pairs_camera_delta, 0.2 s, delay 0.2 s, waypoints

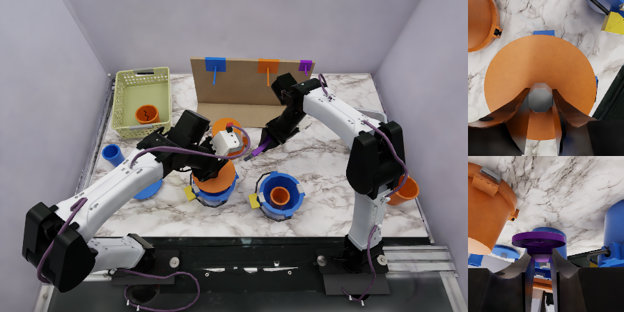R 102 -35 856, -27 48 84, 59 77 -25, 18. L -59 39 772, 55 16 82, 43 79 -44, 26. Camera 852, 0 -49 -87

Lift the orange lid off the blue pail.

R: position x=+40 y=-40 z=+11 rotation rx=+17.9 ry=+6.5 rz=-14.3 grip=-18 | L: position x=+0 y=+0 z=+0 rotation rx=-0.2 ry=-0.4 rz=+0.0 grip=-26
